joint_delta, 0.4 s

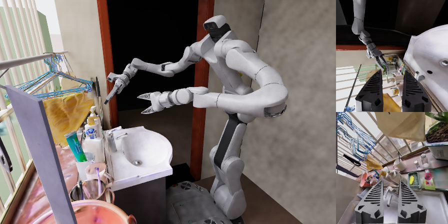R joints -38 -59 3 -90 91 -64 13, 623 -267 290, 60 64 -49, 25 -72 -65, 56. L joints 49 69 32 -142 40 -1 -18, 435 -65 301, 49 -81 -33, -13 30 -94, 81. Base. Camera 631 924 620, -32 -88 -34, -94 34 0

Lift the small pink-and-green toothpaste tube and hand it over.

R518527459508445513446501 L500500498501500498500501
